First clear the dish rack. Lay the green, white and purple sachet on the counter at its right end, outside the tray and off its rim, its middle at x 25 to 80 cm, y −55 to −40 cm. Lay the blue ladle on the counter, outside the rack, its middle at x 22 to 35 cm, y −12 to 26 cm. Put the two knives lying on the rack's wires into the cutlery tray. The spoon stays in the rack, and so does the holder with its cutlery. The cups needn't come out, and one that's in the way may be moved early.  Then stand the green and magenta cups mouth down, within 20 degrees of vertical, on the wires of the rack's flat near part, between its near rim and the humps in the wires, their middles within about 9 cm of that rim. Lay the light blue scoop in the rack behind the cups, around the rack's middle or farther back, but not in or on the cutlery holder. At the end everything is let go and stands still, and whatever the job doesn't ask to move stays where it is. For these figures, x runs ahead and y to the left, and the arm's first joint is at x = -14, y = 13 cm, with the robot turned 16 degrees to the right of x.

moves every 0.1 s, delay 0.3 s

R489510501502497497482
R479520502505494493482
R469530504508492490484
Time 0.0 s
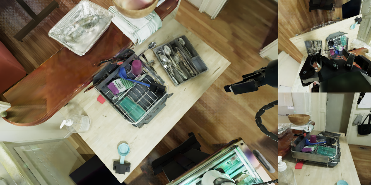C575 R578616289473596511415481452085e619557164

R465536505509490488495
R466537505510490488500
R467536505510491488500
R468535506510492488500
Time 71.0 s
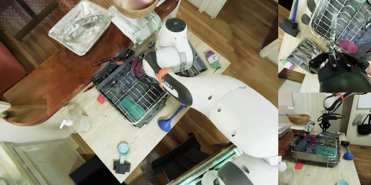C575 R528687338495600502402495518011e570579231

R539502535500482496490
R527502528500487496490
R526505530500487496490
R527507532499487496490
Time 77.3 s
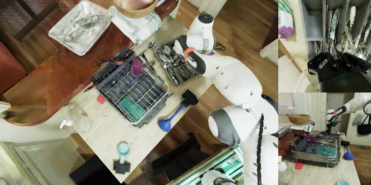C575 R573717374500600501412500453022e586614258

R456454470502493502540
R454470466502492502539
R457480468502493502529
R472489476502495501521
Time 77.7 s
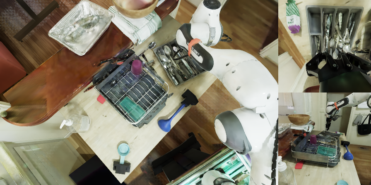C575 R566698373498600503413500451039e585605255

R474490479503495501511
R473488481504495502500
R466485480505494502500
R473487483504495502500
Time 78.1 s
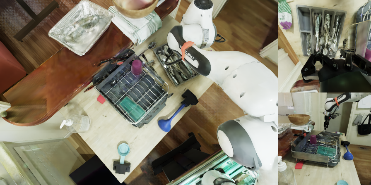C575 R552692364496600503417498444074e580594249

R471485483504495502500
R470485483504495502500
R466484482505494502500
R474487485504495502500
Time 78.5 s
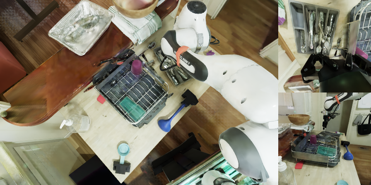C575 R542688360493600506420498440073e578590245

R471488485505495502500
R469488486505495502500
R464488485505495502500
R472490488504496502500
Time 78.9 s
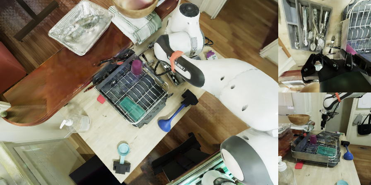C575 R531685355491599508423498436073e576586241

R470492489504497501500
R468494491504498501500
R462495491504498501500
R470496493503499501500
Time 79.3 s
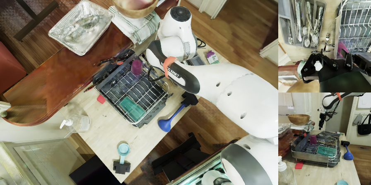C575 R522682351488599510427498432073e574584238

R469498495503498501500
R470499499504498502500
R470500501504499502500
R472501503504499501500
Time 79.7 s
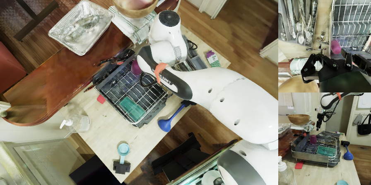C575 R510682346487599511429498430073e571584236

R476502505503499501500
R481507509503500501500
R486510512503500501500
R490512514503501501500
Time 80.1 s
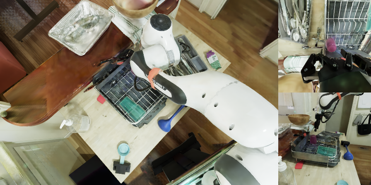C575 R502681343486598511431498428073e569584235

R491512514
R491511514
R491510514
R491509514
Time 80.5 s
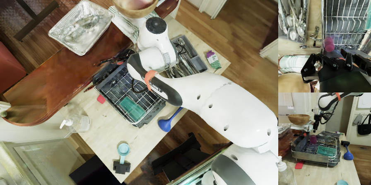C575 R500684343485598512431498428073e567585236

R492507513
R493505513
R493503512
R494502512
